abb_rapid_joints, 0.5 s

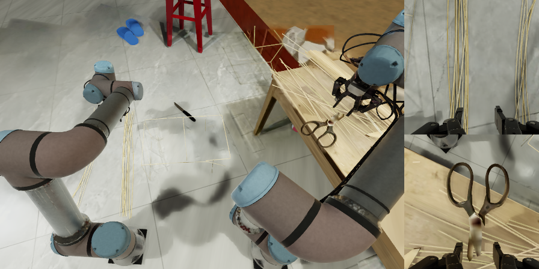R joints 48 -99 74 -69 -90 6, 390 -487 504, 6 -6 -100, 74 67 0, 44. L joints 89 -71 91 -101 -82 -13, 575 458 168, -13 14 -98, -19 97 16, 45. Camera -98 -16 1043, 56 1 -83, 3 -100 0
T_ROB_R: MoveAbsJ [47.5,-99.0,73.9,-69.2,-90.2,5.7], vmax, fine, tool0;
T_ROB_R: g_MoveTo 44.2;
T_ROB_L: MoveAbsJ [88.7,-70.6,90.5,-101.4,-82.3,-13.2], vmax, fine, tool0;
T_ROB_L: g_MoveTo 45.0;

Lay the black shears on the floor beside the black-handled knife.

T_ROB_R: MoveAbsJ [47.2,-102.3,85.5,-77.5,-90.2,5.8], vmax, fine, tool0;
T_ROB_R: g_MoveTo 40.0;
T_ROB_L: g_MoveTo 44.9;
